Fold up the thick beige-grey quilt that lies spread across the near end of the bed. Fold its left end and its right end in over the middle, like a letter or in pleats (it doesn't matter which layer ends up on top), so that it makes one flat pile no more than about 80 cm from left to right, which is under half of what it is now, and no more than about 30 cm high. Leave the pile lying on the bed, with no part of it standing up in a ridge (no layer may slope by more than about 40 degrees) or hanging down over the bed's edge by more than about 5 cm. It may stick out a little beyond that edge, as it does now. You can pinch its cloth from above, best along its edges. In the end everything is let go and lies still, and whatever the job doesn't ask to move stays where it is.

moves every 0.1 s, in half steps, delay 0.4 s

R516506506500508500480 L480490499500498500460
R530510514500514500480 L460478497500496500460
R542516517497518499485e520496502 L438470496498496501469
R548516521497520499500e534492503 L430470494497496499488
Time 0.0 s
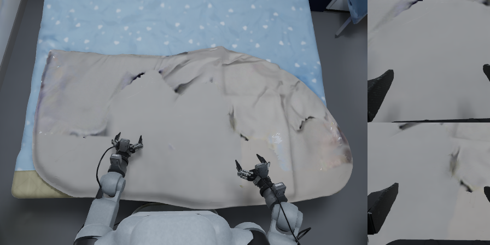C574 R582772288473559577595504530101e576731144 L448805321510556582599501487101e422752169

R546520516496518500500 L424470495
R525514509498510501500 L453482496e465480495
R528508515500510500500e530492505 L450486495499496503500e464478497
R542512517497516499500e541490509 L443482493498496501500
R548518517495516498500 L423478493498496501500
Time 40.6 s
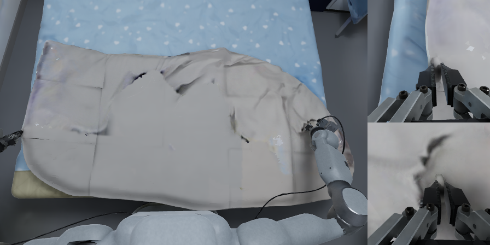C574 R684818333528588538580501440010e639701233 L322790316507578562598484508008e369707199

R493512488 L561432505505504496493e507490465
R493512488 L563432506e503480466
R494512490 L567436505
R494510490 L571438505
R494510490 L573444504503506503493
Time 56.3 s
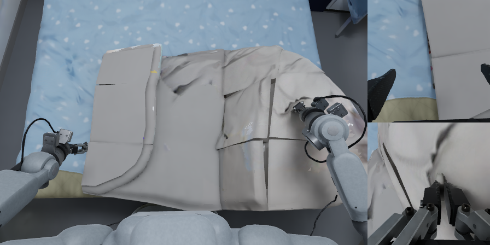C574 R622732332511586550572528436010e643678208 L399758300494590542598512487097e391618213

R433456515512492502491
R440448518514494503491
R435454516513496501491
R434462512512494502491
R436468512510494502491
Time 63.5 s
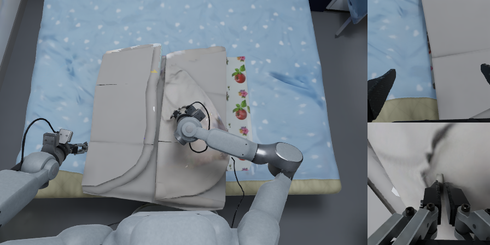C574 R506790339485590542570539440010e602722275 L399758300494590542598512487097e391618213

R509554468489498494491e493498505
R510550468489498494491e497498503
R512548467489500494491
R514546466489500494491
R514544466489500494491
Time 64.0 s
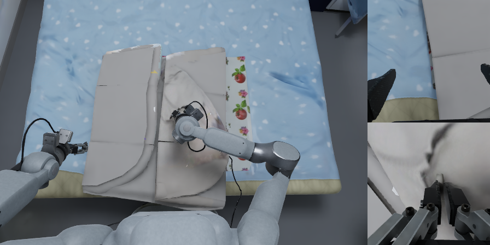C574 R505793339487590541571538440010e600722276 L399758300494590542598512487097e391618213

R514544466489500494491
R514544466489500494491
R514544466489500494491
R514544466489500494491
R515528472489500494514
R514514477489500494513
R515500472492496492521
R517492469495496493514
R530468464499492492527
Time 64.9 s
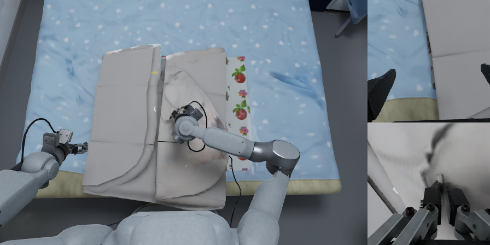C574 R505793339487590541571537440010e600721277 L399758300494590542598512487097e391618213

R540444462501490493521
R546432464502488495534
R552432463502488495524e561440479
R566438466502490495535e567436468
R575442467502488495524
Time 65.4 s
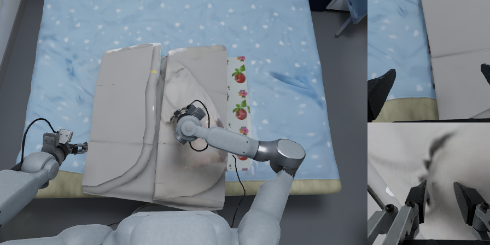C574 R510785337489591540573535442041e604716277 L399758300494590542598512487097e391618213

R581450466501490493526
R582450468502490495515
R564470471498492496508
R543488478
R526500479497496497500
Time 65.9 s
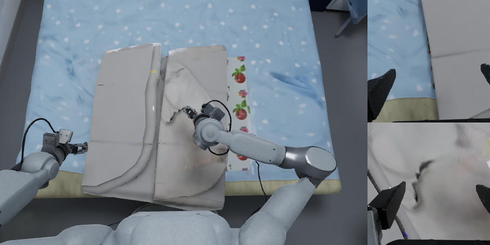C574 R526766333489589545579535450089e619702269 L399758300494590542598512487097e391618213

R522502480
R518504480
R512506482
R512508482
R510510483497498497500e510486487
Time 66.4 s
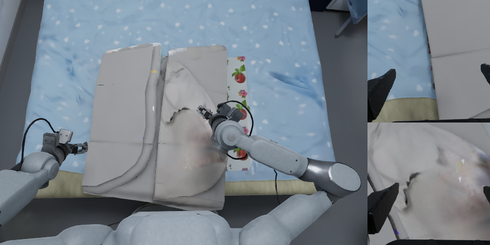C574 R539757331489588547582535454100e630696257 L399758300494590542598512487097e391618213

R510510483e508484488
R511512480495496498500
R509514481495498498500
R506516482493498499500
R501518482493498499500
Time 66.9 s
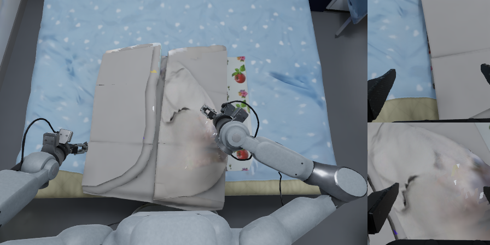C574 R542755330489587548582536455100e632693254 L399758300494590542598512487097e391618213

R503516486
R503516486
R503516486
R501516487
R501510491
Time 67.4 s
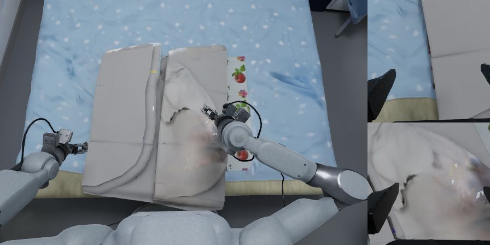C574 R543754330488587547583535456100e633692252 L399758300494590542598512487097e391618213

R500506494
R501504497
hold
hold
hold
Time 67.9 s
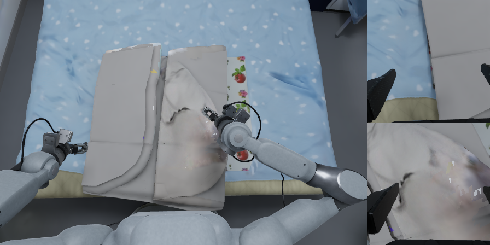C574 R544756328489588546583534455100e633692252 L399758300494590542598512487097e391618213

hold
hold
hold
hold
hold
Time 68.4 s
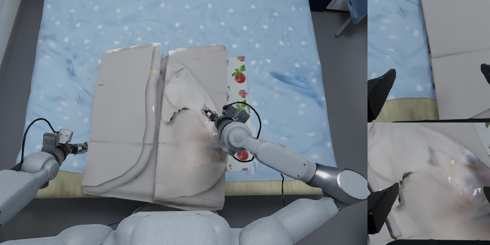C574 R544756328489588545583534455100e633692252 L399758300494590542598512487097e391618213

hold
hold
hold
hold
hold
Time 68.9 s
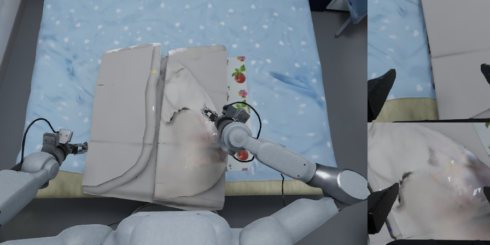C574 R544756328489588545583534455100e633692252 L399758300494590542598512487097e391618213

hold
hold
hold
hold
hold
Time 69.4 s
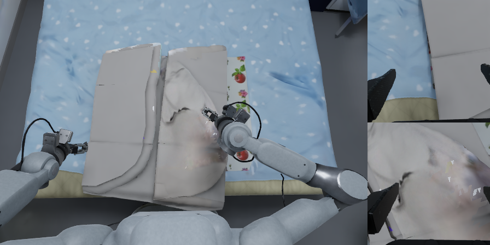C574 R544756328489588545583534455100e633692252 L399758300494590542598512487097e391618213

done
